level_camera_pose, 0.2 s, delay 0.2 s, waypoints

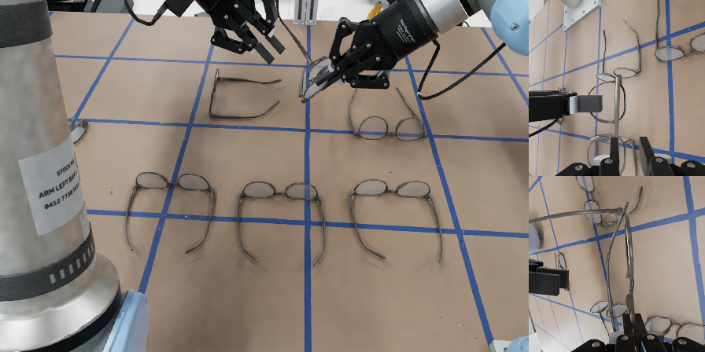R 100 394 594, -74 67 4, 65 72 -23, 4. L 17 373 647, 69 64 -34, -68 73 1, 20. Camera 572, 1 72 70, 100 -1 0
R525598399426567504565572477004 L504593412569564466432573501020

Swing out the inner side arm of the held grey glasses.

R525598399426567504560569460000 L513597410569562463433575501020
